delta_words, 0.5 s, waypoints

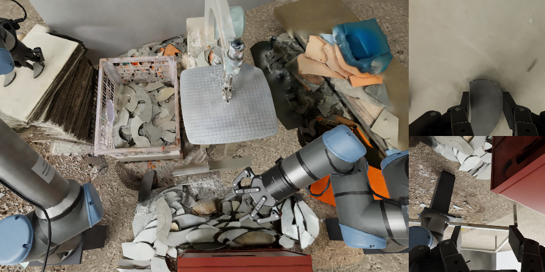R 95 633 61, -65 68 -35, 55 10 -83, 56. L -677 781 638, -6 97 25, 94 -3 34, 39. Camera 1151, 2 92 39, 100 -2 0

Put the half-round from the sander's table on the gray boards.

R right 0 open 1 L down 2 tipaway 0 open 17
